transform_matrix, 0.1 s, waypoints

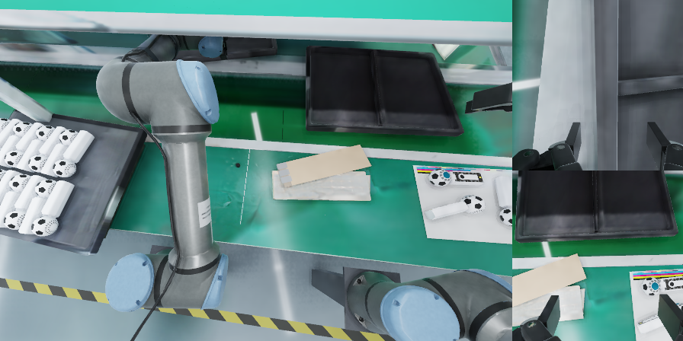R 367 -372 415, 44 -2 -90, -1 -100 2, 87. L 910 269 53, 35 6 -93, 92 17 36, 60. Camera 82 5 760, 36 9 -93, 11 -99 -5
right matrix: 0.896 -0.014 0.445 0.367 -0.005 -1.000 -0.022 -0.372 0.445 0.017 -0.895 0.415; gripper: 0.087
left matrix: -0.179 0.919 0.352 0.910 0.984 0.168 0.062 0.269 -0.002 0.357 -0.934 0.053; gripper: 0.060

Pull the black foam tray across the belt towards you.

left matrix: -0.188 0.945 0.267 0.916 0.982 0.182 0.047 0.267 -0.004 0.271 -0.963 0.036; gripper: 0.053
